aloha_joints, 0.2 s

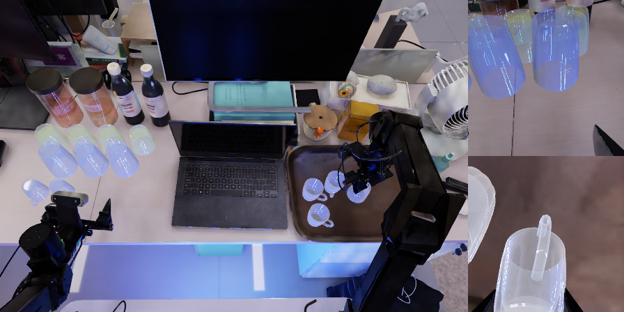R joints -15 119 100 -78 5 -38, 356 -410 69, -17 -6 -98, 40 -92 -1, 43. L joints 13 62 7 37 18 9, 309 318 88, 93 -11 -34, -13 -99 -4, 87. Camera -4 -29 847, 51 -3 -86, -1 -100 2
[0.232, 1.090, 0.114, 0.652, 0.314, 0.165, 0.99, -0.266, 2.077, 1.750, -1.353, 0.082, -0.663, 0.49]

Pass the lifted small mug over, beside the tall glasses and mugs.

[0.137, 1.012, 0.118, 0.567, 0.277, 0.165, 1.00, -0.262, 2.029, 1.805, -1.461, 0.076, -0.621, 0.00]
